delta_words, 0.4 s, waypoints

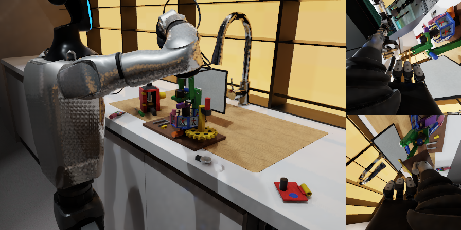R -4 129 879, 17 94 31, 20 27 -94, 15, tips -4 -81 140, -3 -111 141, 3 -82 91, 19 -84 92, 32 -91 85. L -79 150 958, 9 -9 -99, 93 -34 12, 52, tips -7 70 140, -6 136 142, 6 89 85, 19 95 84, 32 100 78. Camera 378, 0 33 94, 100 0 0

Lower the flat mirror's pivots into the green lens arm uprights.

R right 14 down 9 away 1 tipnear 10 cw 12 tipleft 8 close 15t500500500 L right 0 open 4t500500500i500500500m500500500r500500500
